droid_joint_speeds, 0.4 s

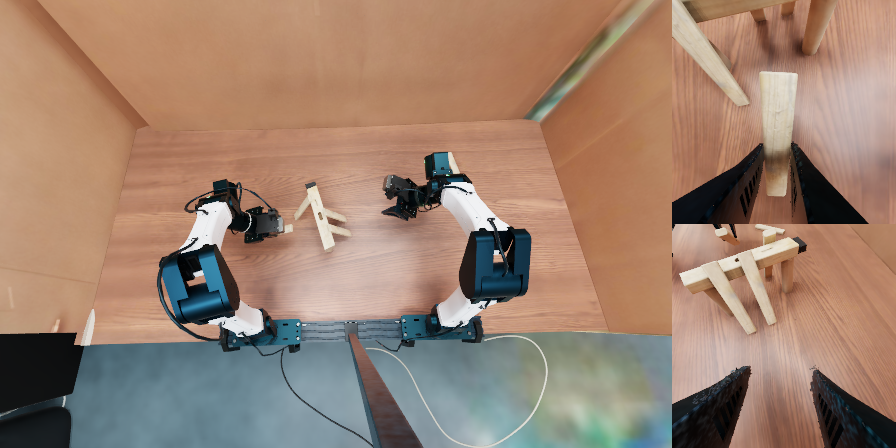R joints 2 104 70 -42 -43 -69, 365 -129 124, 16 68 -72, 97 -25 -2, 56. L joints 13 102 64 -55 30 103, 300 232 90, 7 -48 -87, -100 -3 -6, 23. Camera 28 25 917, 33 1 -94, -3 -100 -2

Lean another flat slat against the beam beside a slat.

[-0.26, 0.09, 0.14, 0.03, 0.12, 0.24, 0.35, 0.02, -0.10, -0.28, 0.13, 0.46, -0.14, 1.00]
